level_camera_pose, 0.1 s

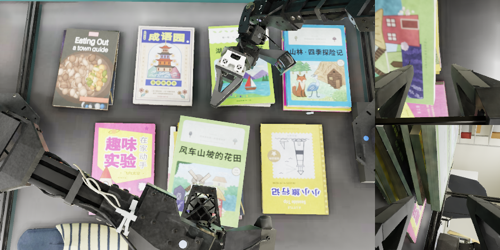R 55 709 240, -41 22 -89, -9 -98 -20, 52. L 10 689 -16, 2 99 13, -13 13 -98, 37. Camera 809, -2 97 25, 100 2 0
R514677310459522411491402480052 L502672246502599513487513402037

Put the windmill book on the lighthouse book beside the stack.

R512679308460523411491403479051 L504673245503599512486513402036
